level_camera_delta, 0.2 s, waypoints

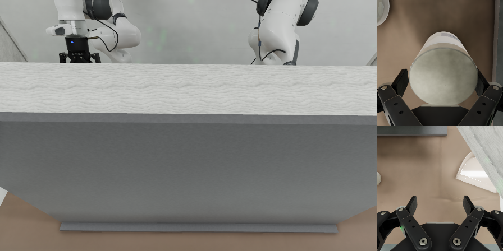R -411 606 684, 0 88 -47, -100 0 0, 87. L 171 789 458, 2 100 2, -17 3 -99, 88. Camera 879, 1 80 60, 100 -1 0

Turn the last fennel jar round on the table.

R500500500500500500501 L507506496498503502500
